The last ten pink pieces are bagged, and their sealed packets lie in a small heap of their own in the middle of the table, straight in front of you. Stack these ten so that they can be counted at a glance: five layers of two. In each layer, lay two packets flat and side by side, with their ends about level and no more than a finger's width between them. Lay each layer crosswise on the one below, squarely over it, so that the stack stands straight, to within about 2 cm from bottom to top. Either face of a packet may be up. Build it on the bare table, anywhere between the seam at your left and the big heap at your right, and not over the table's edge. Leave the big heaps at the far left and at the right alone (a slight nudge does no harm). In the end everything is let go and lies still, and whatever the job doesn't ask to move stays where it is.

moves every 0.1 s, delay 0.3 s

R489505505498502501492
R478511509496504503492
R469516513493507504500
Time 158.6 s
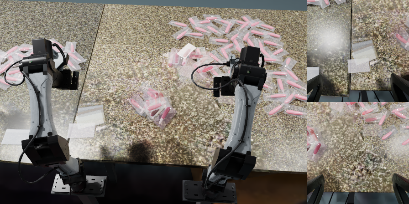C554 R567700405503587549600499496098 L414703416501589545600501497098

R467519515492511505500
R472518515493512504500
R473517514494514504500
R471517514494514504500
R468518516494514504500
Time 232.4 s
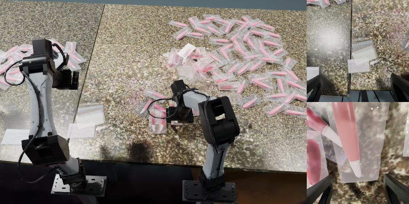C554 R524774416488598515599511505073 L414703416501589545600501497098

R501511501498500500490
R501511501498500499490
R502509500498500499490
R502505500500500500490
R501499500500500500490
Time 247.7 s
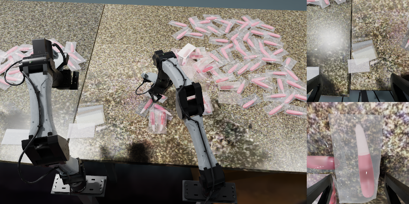C554 R504775453484598492553516584072 L414703416501589545600501497098

R502494501499500499490
R502483501503500501490
R502472501508500504490
R506459498508500503490
R510447497506500503495
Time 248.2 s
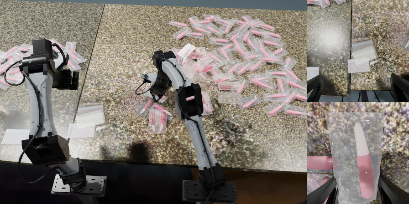C554 R504776453485598490553517583056 L414703416501589545600501497098

R508449502507500503495
R503455507509499504495
R502459511510499504505
R502461510509499504500
R502462511509500504500
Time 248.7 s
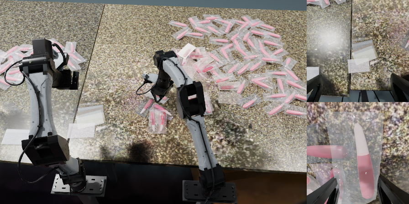C554 R505772449485598489553517583055 L414703416501589545600501497098

R502464510509500504500
R502468508508500503500
R500474506507499502500
R499486503504499501500
R500498500
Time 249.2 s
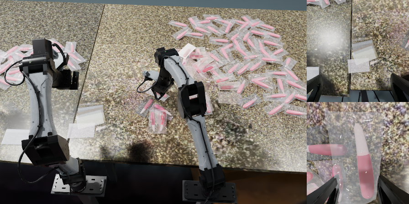C554 R506767451483598493553515583055 L414703416501589545600501497098

R500503499
R500504498
R500504499
R500503499
R500503499
R500503499
R500503499
R501503499
R501503499
R501503499
R500503499
R500503499
R501503499
R501503499
R501503499
R501503499
R500502500
hold
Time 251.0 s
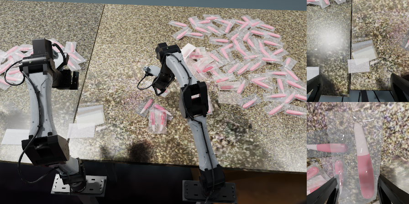C554 R506762452482598497552512584055 L414703416501589545600501497098

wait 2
R508494498501508499500
R515488494502516497500
R524485490504522496500
R530477491507525495500
R533477491507527495500
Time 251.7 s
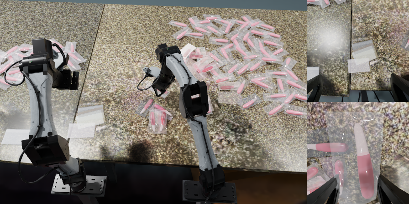C554 R507764450483598496554513583055 L414703416501589545600501497098

R534483490506527494500
R534490489504528493500
R535492489504528493500
R535491490504528493500
R536489490505528493500
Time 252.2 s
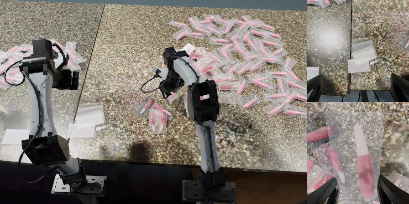C554 R517761445489599504576506564055 L414703416501589545600501497098

R535488490505528493500
R535489490504528492500
R535492490504527493500
R534496490504525493500
R526496494504519494500
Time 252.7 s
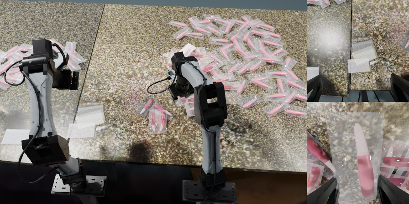C554 R529761439499600506593498536055 L414703416501589545600501497098

R519500498504512496500
R513504500505506497500
R512506499504504498500
R510501499503503498500
R508499501503502499500
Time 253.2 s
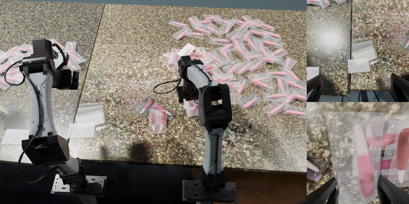C554 R539764435507600506599492513055 L414703416501589545600501497098

R507499503504502499500
R507500502503501499500
R507500502503501498500
R508501502503501498500
R508500502503501498500
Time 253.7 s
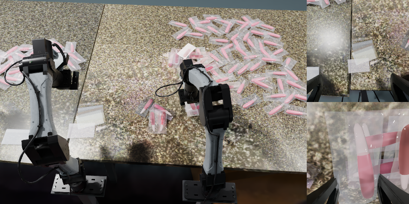C554 R541767435507600506599492512055 L414703416501589545600501497098

R509499501
R507497502
R506496502
R505496502
R505495502
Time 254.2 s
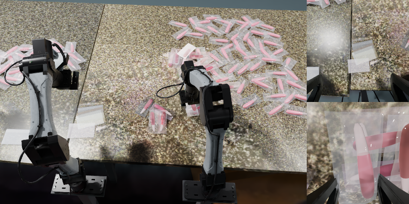C554 R542769435508599507599492511055 L414703416501589545600501497098

R505495502
R504495502
R503495502
R502496501
R501498500
hold
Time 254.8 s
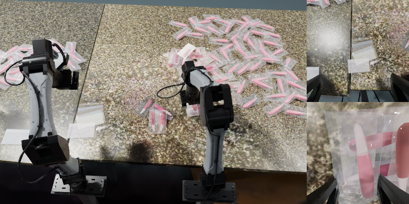C554 R543768435509599508599490510055 L414703416501589545600501497098

hold
hold
hold
R499500500500500501514
R499500500500500501505
hold
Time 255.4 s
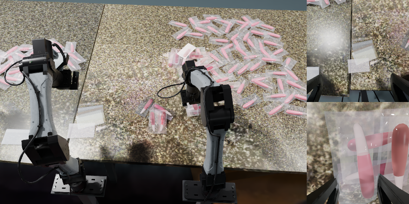C554 R543768435509599509599490510055 L414703416501589545600501497098

hold
hold
hold
R499495501
R498490502
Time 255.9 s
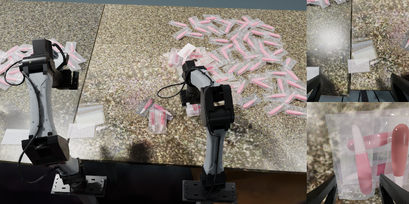C554 R543768435509599509599490510060 L414703416501589545600501497098

R498478504
R497465508
R483462510503504502530
R470466508503508503530
R472478504502508503515
R463488502502510504500
R459495499500513504500
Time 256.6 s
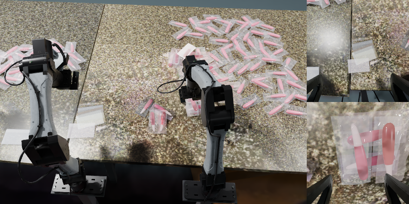C554 R543760435510599506599490509082 L414703416501589545600501497098

R451497498499515504500
R460500500499513504500
R461506498497514504500
R459509496496515503500
R451509496496516503500
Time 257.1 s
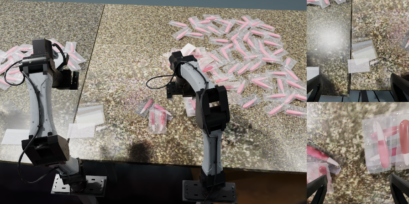C554 R529753434507599509600493499090 L414703416501589545600501497098

R459509497496513503500
R461509496496514503500
R459509496496515503500
R453508495496516503500
R463509495496513502500
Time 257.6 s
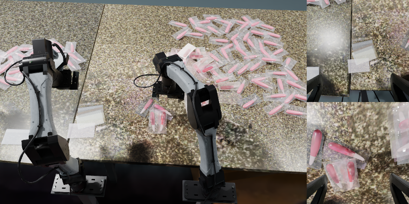C554 R514753432504600506599497485090 L414703416501589545600501497098

R468510496495512501500
R472509497496511501500
R470510497496510501500
R472510495496509501500
R478510497496507500500
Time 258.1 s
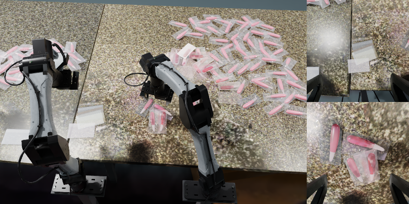C554 R501753430501600504596500471090 L414703416501589545600501497098

R481511497496506500500
R483511498497505500500
R483511497497505500500
R483511496496505499500
R483511496496504499500
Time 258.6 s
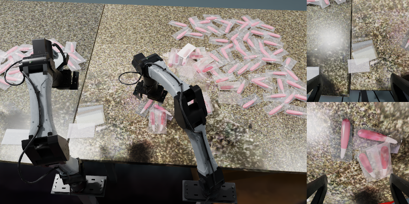C554 R494753430500600503593501464090 L414703416501589545600501497098

R483512497496504499500
R487511497497503499500
R490511497497502499500
R492511497497502499500
R492511498497501499500
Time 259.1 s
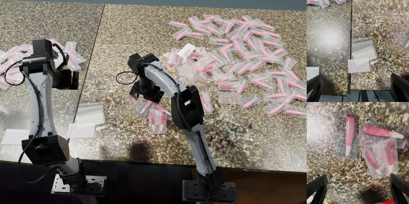C554 R491753429499600502592502460090 L414703416501589545600501497098

R492511498497501499500
R492511498
R494510497
R497506498
hold
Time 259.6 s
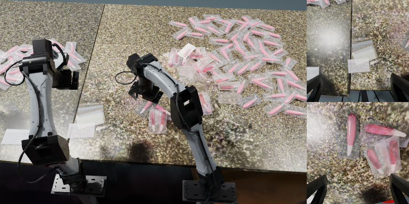C554 R489753429499600501591501459090 L414703416501589545600501497098

hold
hold
hold
hold
R491504490500500500495
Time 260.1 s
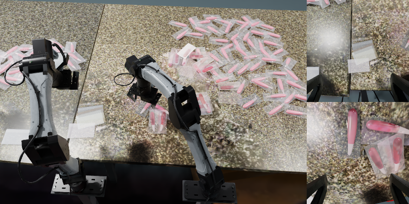C554 R488755429500600499591500458090 L414703416501589545600501497098

R481508481500500500495
R476518473499500499492
R477524471500500499495
R487517479
R496517486
R499518494501503501500
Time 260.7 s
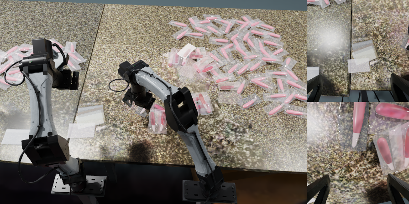C554 R481760423500600499592499460082 L414703416501589545600501497098

R502518495
R502514496
R502513496
R503514496
R504514496
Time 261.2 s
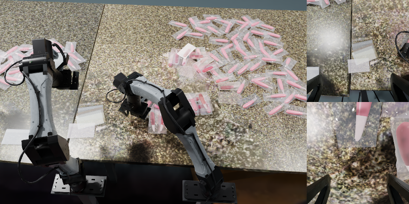C554 R478770419501600498591499458081 L414703416501589545600501497098

R504513496
R503512497
R503512496
R503511497
R504511496
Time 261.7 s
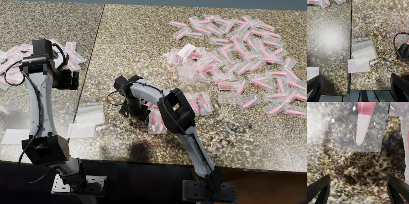C554 R477774419499600499591500458081 L414703416501589545600501497098

R506510502
R509509509
R511507515
R511503520
R513501524
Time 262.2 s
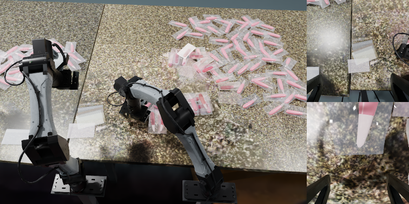C554 R477776419500600499591500458081 L414703416501589545600501497098

R514501523
R514501522
R513502521
R513502522
R514502522
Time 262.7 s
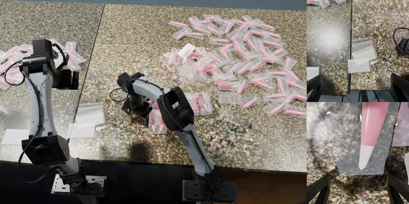C554 R480777426499600499590500457081 L414703416501589545600501497098

R512503517
R510505511
R508505506
R507505505
R507505504500498499495
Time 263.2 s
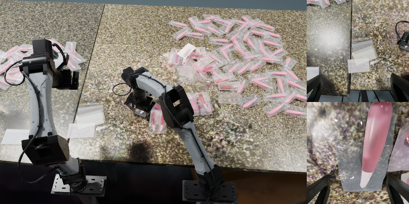C554 R483777433499600499590500457081 L414703416501589545600501497098

R507505504500499499495
R507505504500499499490
R507505504500499499490
R506505503500499499490
R505505502500499499490
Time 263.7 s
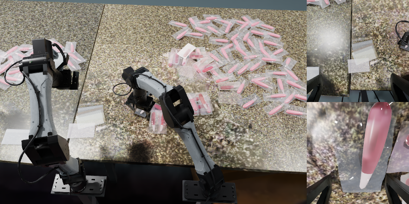C554 R483777433499600498591500458075 L414703416501589545600501497098

R503501503500500499490
R502497503500500499490
R502484502501500499490
R503472501501500499490
R507459502502500500495
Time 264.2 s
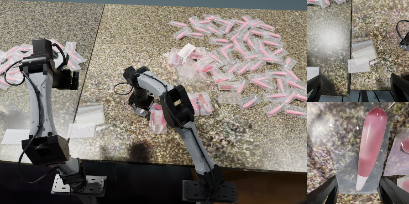C554 R484777434499600498591500459057 L414703416501589545600501497098

R509450506503500501495
R507459506504500501495
R501469508506500502505
R499478503505500502500
R499479502504500502500
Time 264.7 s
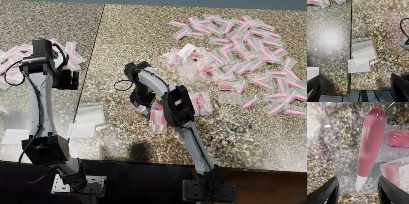C554 R487770433502600495591496459055 L414703416501589545600501497098

R499479502504500501500
R499479502504500502500
R499480503505500502500
R499483502504500501500
R500488501
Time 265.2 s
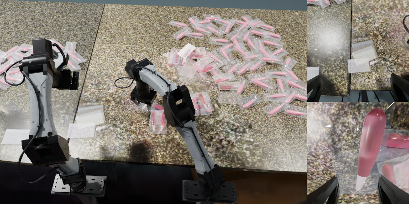C554 R487767434501600495591497458055 L414703416501589545600501497098

R500496501
hold
hold
hold
R506489499500507501500
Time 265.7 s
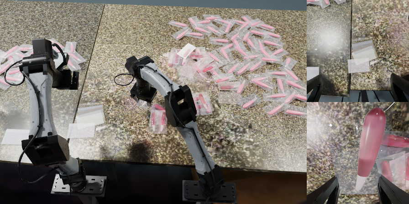C554 R487763435500600499591500458055 L414703416501589545600501497098

R512477499500514501500
R523473499500520502500
R532473503502524504500
R541483500500526503500
R543496496498526503500
R527506495497518502500
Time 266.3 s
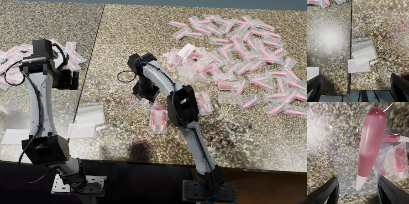C554 R492757434500600499586499448055 L414703416501589545600501497098

R526509493496518502500
R530509493497520503500
R523507492497516503500
R529504494497519503500
R532506495498520504500
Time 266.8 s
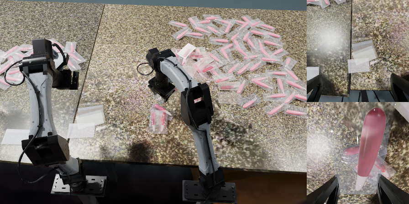C554 R507752435499600502568502427055 L414703416501589545600501497098

R523508494497516503500
R527507494497518503500
R531508493498520504500
R523508493498516504500
R528506494498518504500
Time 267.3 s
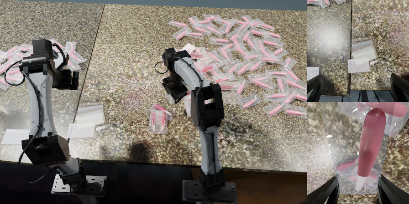C554 R521752434498600503550504413055 L414703416501589545600501497098

R530507494498519504500
R521508493497515503500
R523510494498515503500
R522513494498514503500
R522514492497513503500
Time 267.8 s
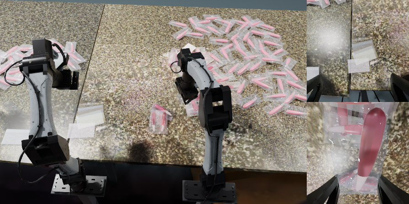C554 R534752433496600505529505404055 L414703416501589545600501497098

R517518494497509503500
R508521495498505503500
R502522494497502503500
R500519493497501503500
R499517494497501503500
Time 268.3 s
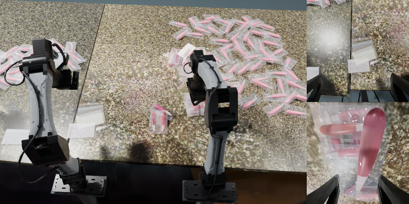C554 R543754433497600506514506401055 L414703416501589545600501497098

R498518493497501503500
R498519494497501503500
R498517493497501503500
R498517494497501503500
R498517494497501503500
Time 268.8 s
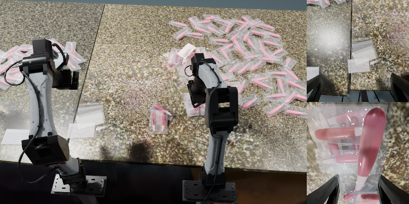C554 R544758433496600506513507401055 L414703416501589545600501497098

R498516493496501502500
R498514493496501502500
R498513493496501502500
R498513493496501502500
R498513493496501502500
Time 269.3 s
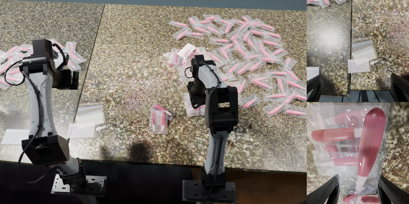C554 R544760433496600507513507401055 L414703416501589545600501497098

R498513493496501502500
R498511495497501502500
R498509497498500502500
R499507498
R500505499
R500504499
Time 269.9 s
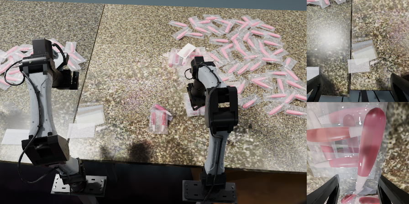C554 R544762432495600505513506401055 L414703416501589545600501497098

R500504500
R500503500
R500502500
hold
hold
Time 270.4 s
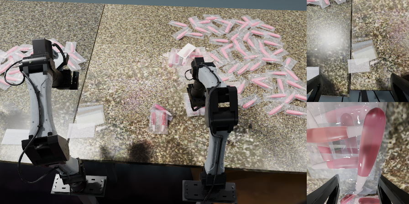C554 R544763432494600504512505401055 L414703416501589545600501497098

hold
R500500500500500500516
R500500500500500500516
R500500500500500500509
hold
hold
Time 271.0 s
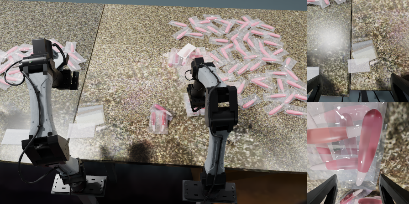C554 R544763432494600504512505401065 L414703416501589545600501497098

hold
R500495501
R500490502
R500477504
R500465509
R490464508503495500521
R480470503503490499521
R468481494502484498510
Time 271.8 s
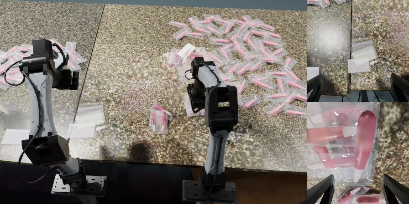C554 R544760431494600501512502401070 L414703416501589545600501497098

R458485491503480498500
R466487492503483498500
R469487490503483497500
R468487488503482497500
R472487489503484497500
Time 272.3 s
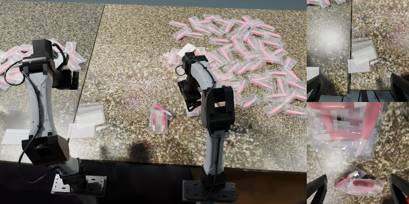C554 R532755429494600500529502404090 L414703416501589545600501497098

R471487488503483497500
R472487488503483496500
R473487489503484497500
R475487492503485497500
R480487496504488498500
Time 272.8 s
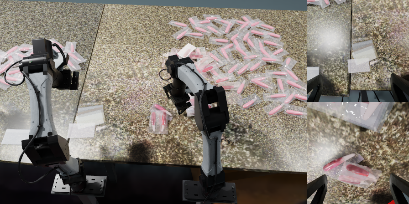C554 R521755425496600498546500411090 L414703416501589545600501497098

R482488498504489498500
R485490499504490498500
R489491500503492498500
R491493501503493498500
R491495501503494497500
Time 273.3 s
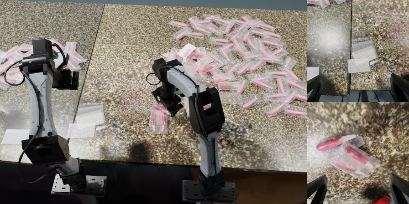C554 R511754420497600497560500420090 L414703416501589545600501497098

R491497501503494497500
R491498501503493498500
R491497502503493498500
R494497502503495498500
R495496503503473498500
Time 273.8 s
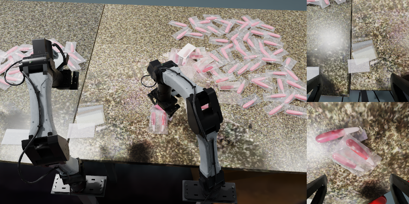C554 R508754419498600497565499424090 L414703416501589545600501497098

R497495504503451499500
R497495504503433499500
R497494504504424500500
R497493505504443500500
R497493504504464499500
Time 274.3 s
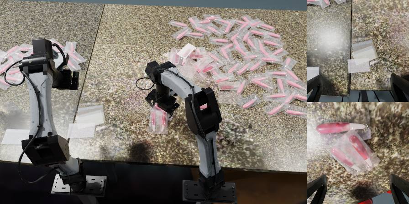C554 R507755418499600496583499444090 L414703416501589545600501497098

R497493504503481499500
R497493504503489499500
R497493504503493499500
R497493504503496499500
R497494503503498499500
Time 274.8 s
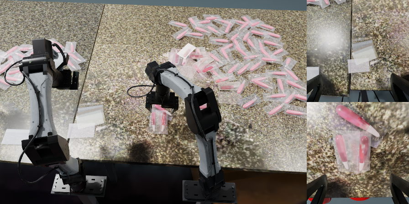C554 R507755418499600496600501494090 L414703416501589545600501497098

R498496502
R500497501
R500498501
hold
hold
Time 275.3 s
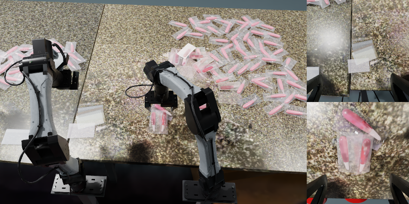C554 R506754419500600499600500499090 L414703416501589545600501497098

hold
R505502486502500504500
R509505472504499507500
R510503470503499506500
R508504469504499509500
R506513468505498511500
R507518462502498510500
